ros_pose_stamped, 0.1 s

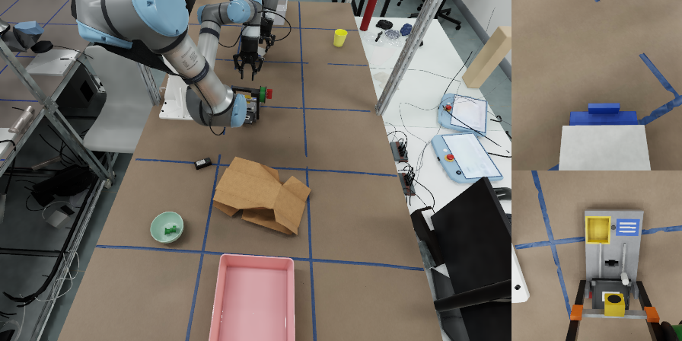R 308 -53 216, -6 -39 -92, 99 -14 0, 47. L 343 434 53, -22 -41 -88, -88 47 0, 78. Camera 413 -1115 1010, -4 57 -82, 100 6 0
right_pose: {position: {x: 0.3082, y: -0.0530, z: 0.2164}, orientation: {x: 0.740, y: 0.641, z: -0.153, w: 0.133}}
right_gripper: {position: 0.0469}
left_pose: {position: {x: 0.3431, y: 0.4339, z: 0.0531}, orientation: {x: 0.501, y: -0.831, z: 0.125, w: 0.206}}
left_gripper: {position: 0.0784}

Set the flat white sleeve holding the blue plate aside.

right_pose: {position: {x: 0.3077, y: -0.0527, z: 0.2166}, orientation: {x: 0.741, y: 0.639, z: -0.154, w: 0.135}}
right_gripper: {position: 0.0463}
left_pose: {position: {x: 0.3314, y: 0.4650, z: 0.0247}, orientation: {x: 0.481, y: -0.843, z: 0.121, w: 0.208}}
left_gripper: {position: 0.0682}
